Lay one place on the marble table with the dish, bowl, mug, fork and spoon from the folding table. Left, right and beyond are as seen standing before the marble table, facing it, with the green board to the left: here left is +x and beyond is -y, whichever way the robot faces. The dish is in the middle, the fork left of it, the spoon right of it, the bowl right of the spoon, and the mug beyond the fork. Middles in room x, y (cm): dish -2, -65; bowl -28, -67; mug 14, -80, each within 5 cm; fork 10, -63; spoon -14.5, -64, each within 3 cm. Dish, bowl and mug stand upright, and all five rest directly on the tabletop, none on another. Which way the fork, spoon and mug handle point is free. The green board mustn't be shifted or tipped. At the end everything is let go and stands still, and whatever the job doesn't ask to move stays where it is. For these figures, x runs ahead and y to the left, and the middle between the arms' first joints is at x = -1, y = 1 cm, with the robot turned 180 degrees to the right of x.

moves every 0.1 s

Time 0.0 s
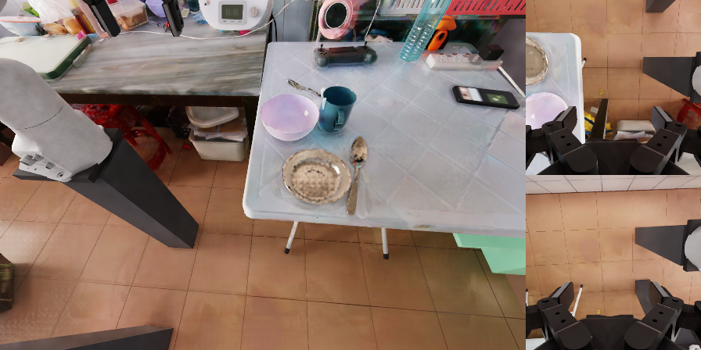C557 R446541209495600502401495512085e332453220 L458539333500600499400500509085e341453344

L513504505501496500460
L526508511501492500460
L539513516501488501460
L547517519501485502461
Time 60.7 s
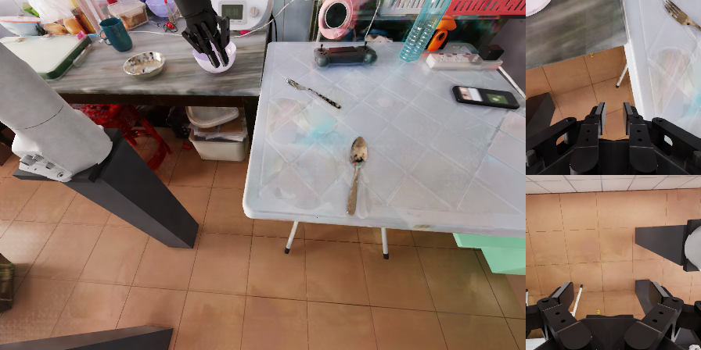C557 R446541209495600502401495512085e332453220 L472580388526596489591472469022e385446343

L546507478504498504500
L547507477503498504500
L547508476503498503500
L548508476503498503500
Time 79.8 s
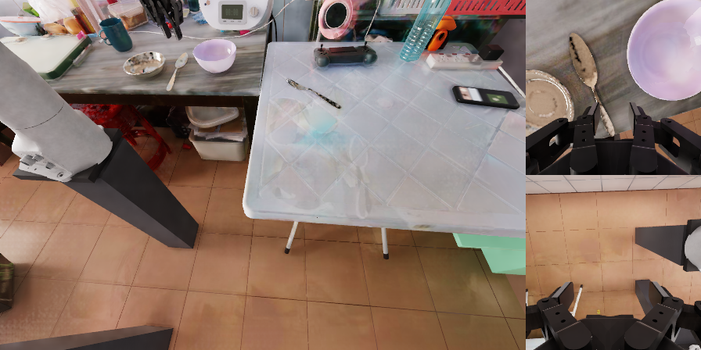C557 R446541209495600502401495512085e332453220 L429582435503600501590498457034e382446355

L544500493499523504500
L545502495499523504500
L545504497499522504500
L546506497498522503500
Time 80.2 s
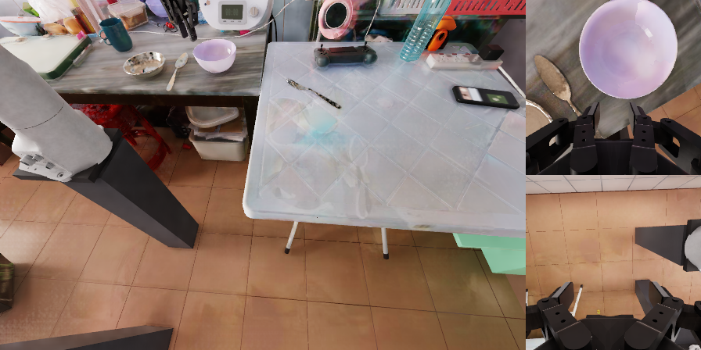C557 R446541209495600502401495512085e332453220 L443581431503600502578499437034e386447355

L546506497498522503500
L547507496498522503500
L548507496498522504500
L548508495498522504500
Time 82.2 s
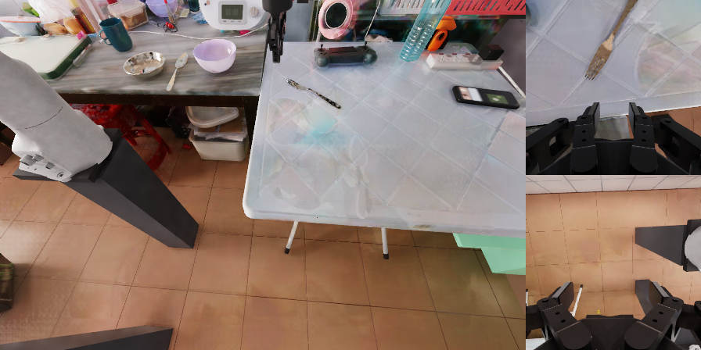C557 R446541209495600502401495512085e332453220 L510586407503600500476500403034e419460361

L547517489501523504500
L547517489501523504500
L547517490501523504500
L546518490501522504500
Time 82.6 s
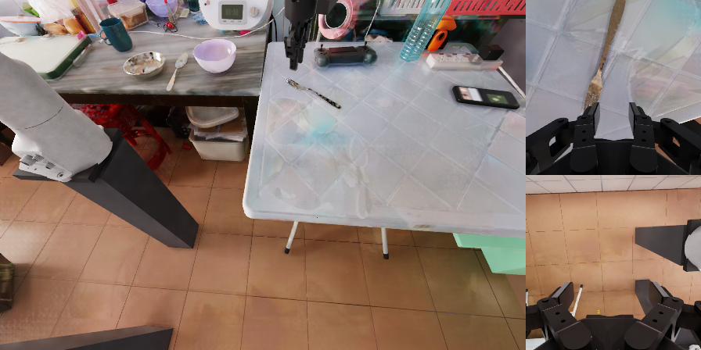C557 R446541209495600502401495512085e332453220 L524588399503600499452501412034e427466362

L543518491501521504500
L534517496501516504500
L525521500501513504500
L518524504502510503500
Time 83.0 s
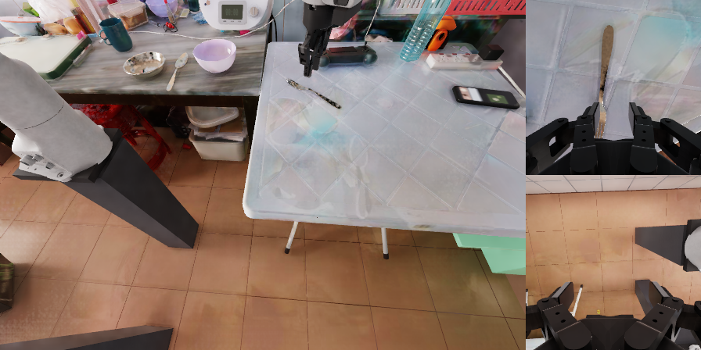C557 R446541209495600502401495512085e332453220 L534591394503600499438501422034e433472362

L513526506502509503500
L511525505502508503500
L511523505501506503500
L510518506501504502500
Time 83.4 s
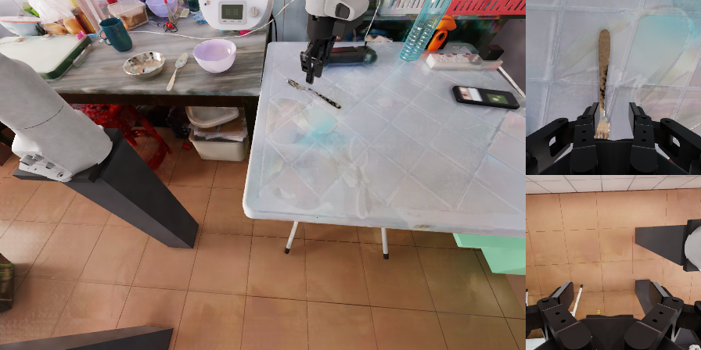C557 R446541209495600502401495512085e332453220 L536596393502600498432500427034e436475363

L508516507502503502500
L505516508502502502500
L504517508
L504518508
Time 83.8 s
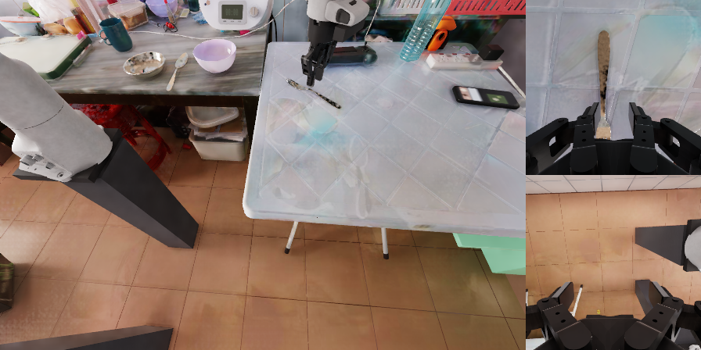C557 R446541209495600502401495512085e332453220 L537598393501600498431499428034e437477363

L505517508
L505515508
L505512509
L505511509
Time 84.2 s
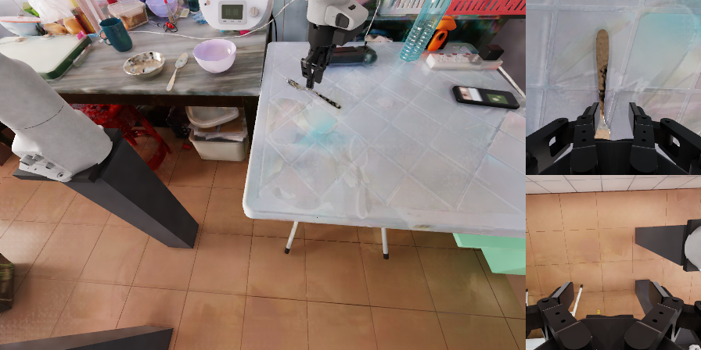C557 R446541209495600502401495512085e332453220 L537600393500600498431499428034e438478364

L505510509
L505509509
L504509508
L503507506
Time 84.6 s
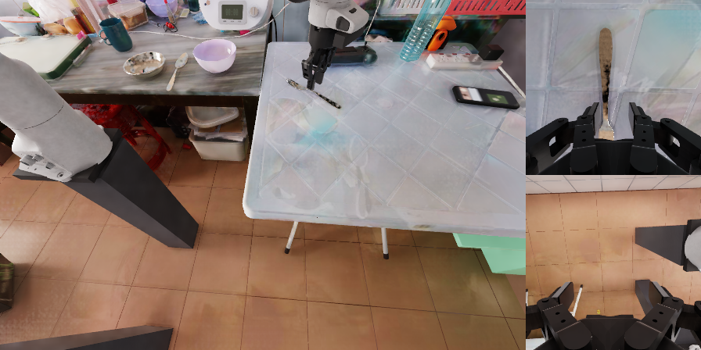C557 R446541209495600502401495512085e332453220 L538602394500600499430500429034e439480364

L501504505
L500501503
L500498501
L499497500
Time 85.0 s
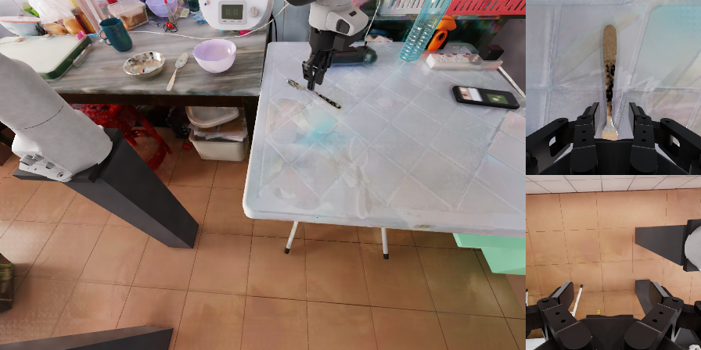C557 R446541209495600502401495512085e332453220 L538603395500600500430500429034e440481365

L499498499
L498498499
L498498498
L498499498
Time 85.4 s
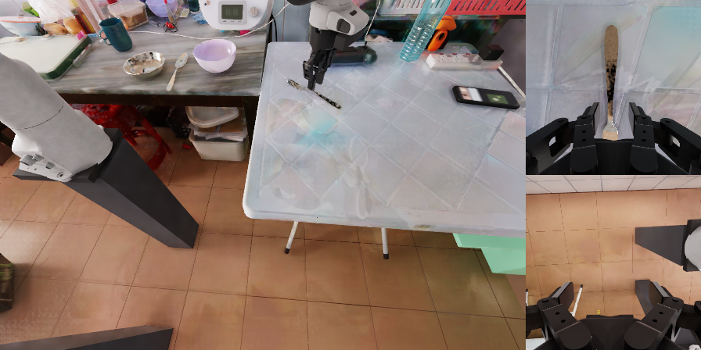C557 R446541209495600502401495512085e332453220 L538603396500600500431500428034e440481365

L498499498
L498499498
L498499498
L499504503500501500500
L499508507500502500500
L500511509500503500500
L500512508
L501512507
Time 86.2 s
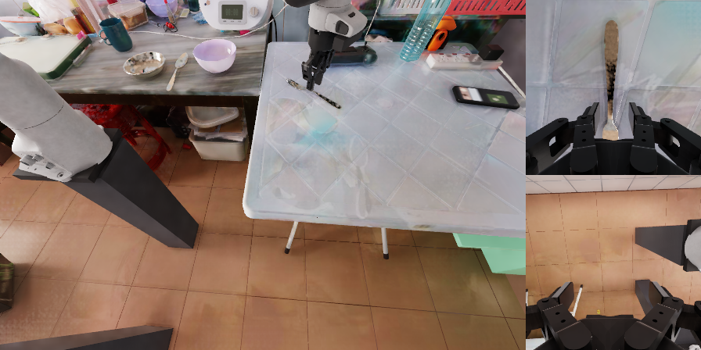C557 R446541209495600502401495512085e332453220 L538604396499600501430500428034e440482365

L503513505
L503514505
L504513505
L504514505
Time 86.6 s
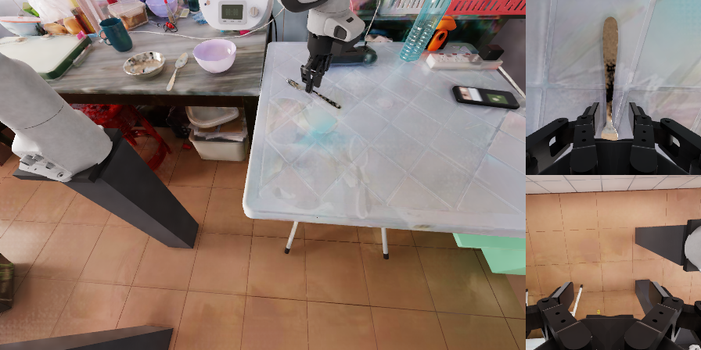C557 R446541209495600502401495512085e332453220 L537606396499600501430500428034e441483365

L504514505
L504512505
L505510506
L505508506
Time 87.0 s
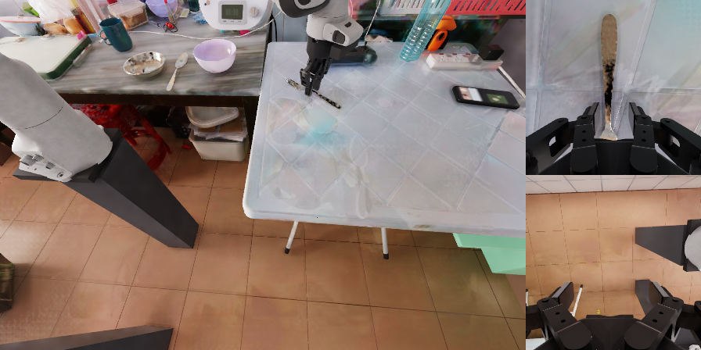C557 R446541209495600502401495512085e332453220 L537608396499600500430500428034e442484365

L505507506
L505507506499503499466
L505507506499503499466
L505507506499503499470
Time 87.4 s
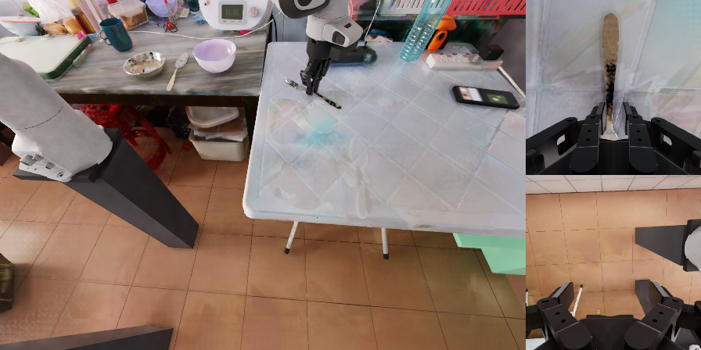C557 R446541209495600502401495512085e332453220 L537609396499600500430500428015e442484366

L505506505499503499479
L505506505499503499490
L504506504499502499491
L503506503499501500491
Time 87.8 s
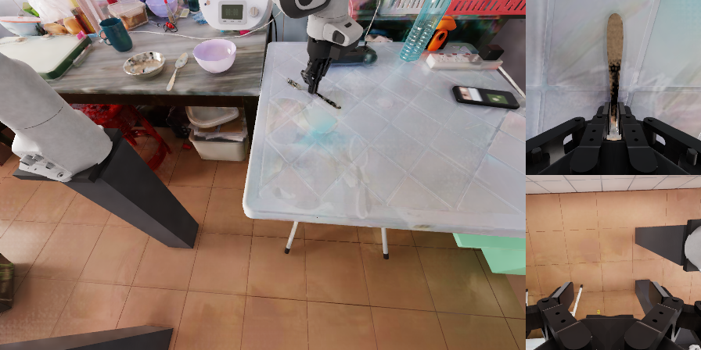C557 R446541209495600502401495512085e332453220 L538609398500600501429500430009e442485366

L502505500499500500491
L501505499
L499505497
L498505497
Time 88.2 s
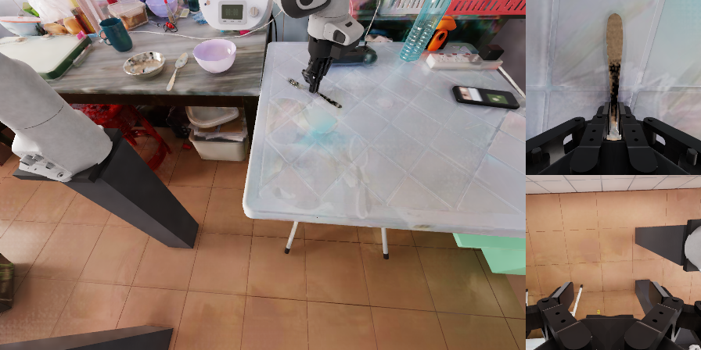C557 R446541209495600502401495512085e332453220 L539609399500600501429501430009e442485366

L498505497
L498505497
L498505497
L498505497
L498505497
L495484499499498501491
L491462502499497501491
L480457510499492501491
L469452517499487501491
L459454520500484501491
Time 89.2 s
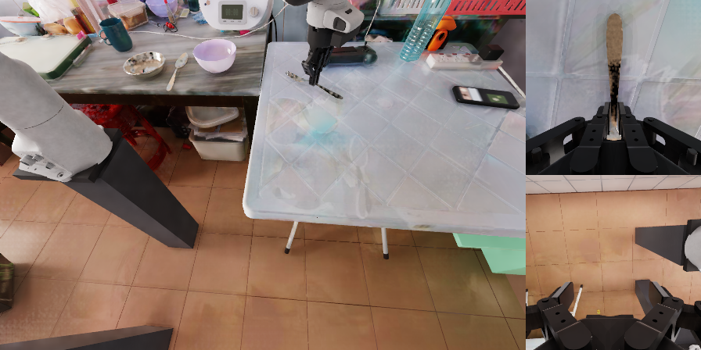C557 R446541209495600502401495512085e332453220 L537603403502600500433501426009e440482367

L449461521500481502491
L444468518499480502491
L443472516499480502491
L444473515500480501491
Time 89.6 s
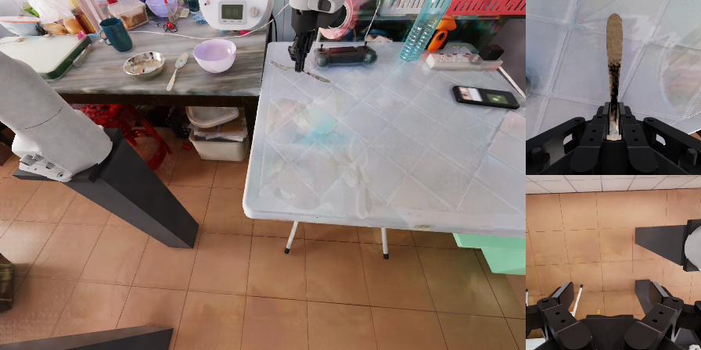C557 R446541209495600502401495512085e332453220 L526598412500600500445500416009e434475368

L445474515500480500491
L446474515500480500491
L446475514500480499491
L446475514501480499491
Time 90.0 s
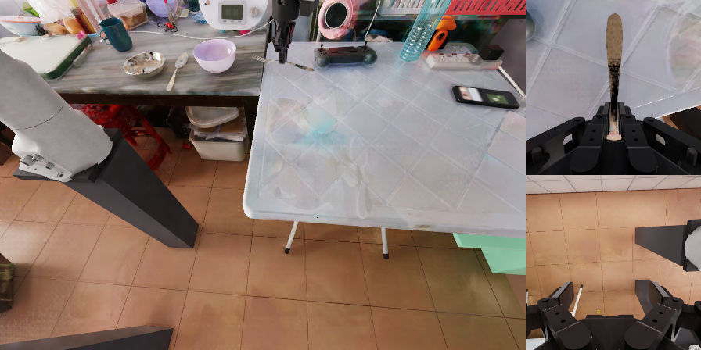C557 R446541209495600502401495512085e332453220 L513595420499600499460499408009e428470369

L446475513501479499491
L446476511501479499491
L446477510500479499491
L446477509500480499491
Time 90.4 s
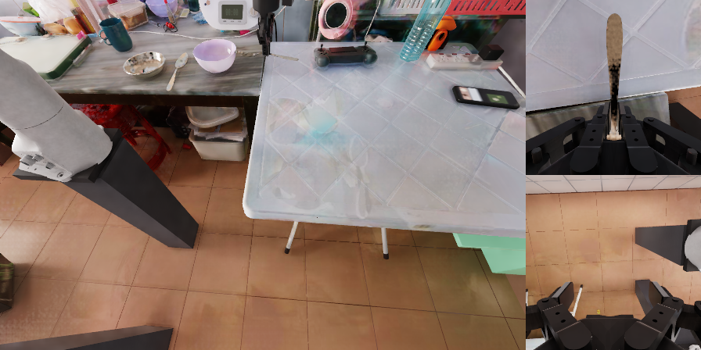C557 R446541209495600502401495512085e332453220 L500593428498600500476499403009e422465369

L446478508500480498491
L446479507501480498491
L446479506501479498491
L446480504500479498491
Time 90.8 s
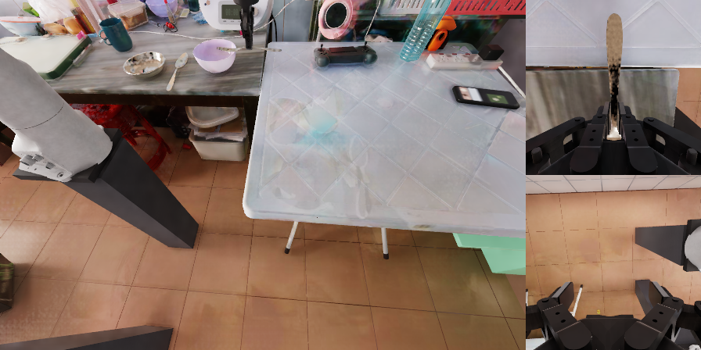C557 R446541209495600502401495512085e332453220 L486590434498600500493500400009e416461368

L446481503500479498491
L447481503500480498491
L446482502500480498491
L447483501500480498491
